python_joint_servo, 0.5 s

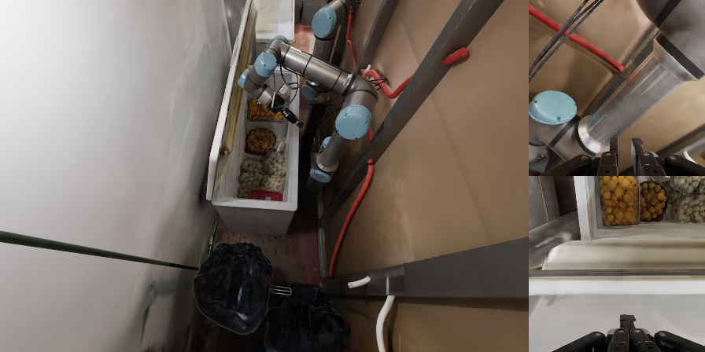R joints 52 -89 56 -77 -76 -34, 535 -463 1219, 41 -1 -91, 2 100 0, 1. L joints 69 -93 84 -19 -89 -42, 216 358 1068, -81 34 -48, -1 80 60, 17. Camera 330 1027 1851, 3 -45 -89, -100 -7 0
right.servo_j([0.908, -1.545, 0.981, -1.349, -1.323, -0.602])
right.gripper.move(0.001)
left.servo_j([1.197, -1.620, 1.460, -0.335, -1.554, -0.733])
left.gripper.move(0.017)

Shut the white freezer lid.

right.servo_j([1.212, -1.268, 0.706, -1.113, -1.539, -0.333])
right.gripper.move(0.000)
left.servo_j([1.196, -1.620, 1.461, -0.336, -1.554, -0.733])
